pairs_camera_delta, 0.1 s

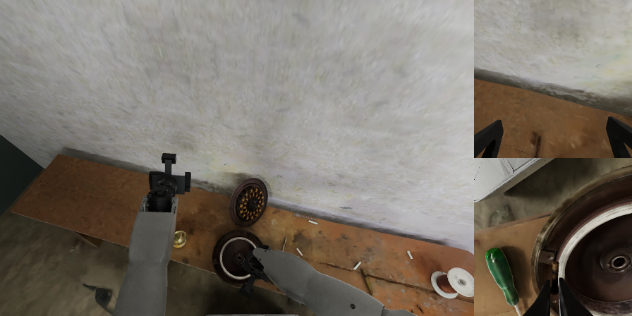R 75 426 890, 0 57 82, -87 -41 28, 8. L -230 61 848, -8 -29 95, 99 6 11, 89. Base. Camera 1063, -1 -57 -82

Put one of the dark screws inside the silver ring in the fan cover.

R: position x=-52 y=-7 z=+5 rotation rx=+0.0 ry=-0.2 rz=+0.1 grip=-8 | L: position x=+0 y=+0 z=+0 | base forward=+0 left=+0 turn_left=+0.0
